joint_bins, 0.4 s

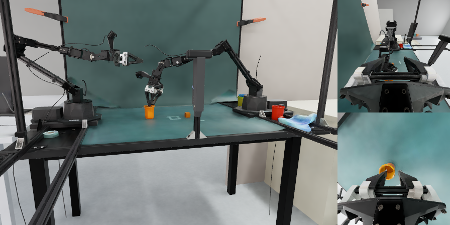R joints -5 39 -26 0 61 26, 55 114 77, 2 27 -96, 85 -51 -13, 38. L joints 0 -55 67 0 -8 0, 0 178 293, 0 -100 -7, -100 0 1, 65. Camera -1091 287 271, 95 -22 -21, -23 -97 0

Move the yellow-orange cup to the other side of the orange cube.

128 129 128 128 127 128 145 128 128 128 128 128 128 255
